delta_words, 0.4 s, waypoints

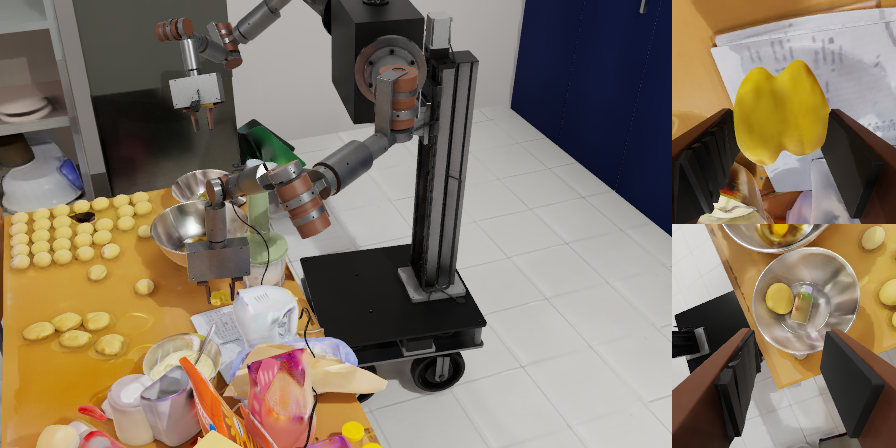R -388 1033 2021, 15 91 -40, -98 20 9, 36. L -279 1185 1427, -2 100 -8, 97 4 24, 48. Base. Head 18 54. Camera 1282, 0 56 83, 100 0 0

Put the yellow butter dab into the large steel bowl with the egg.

R right 0 tipaway 0 close 1 L left 90 up 88 away 79 tipaway 4 cw 2 tipright 1 close 3 B500500498
